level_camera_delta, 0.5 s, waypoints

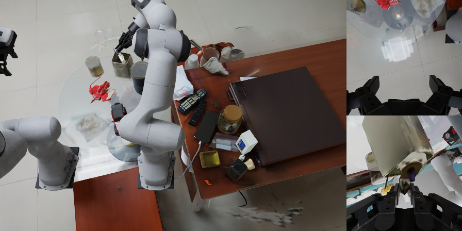R -293 1086 948, -70 44 -57, 43 -38 -82, 18. L -683 890 686, -2 100 0, -1 0 -100, 85. Camera 1260, 0 89 45, 100 0 0

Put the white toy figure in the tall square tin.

R501509501500500500486 L500500500
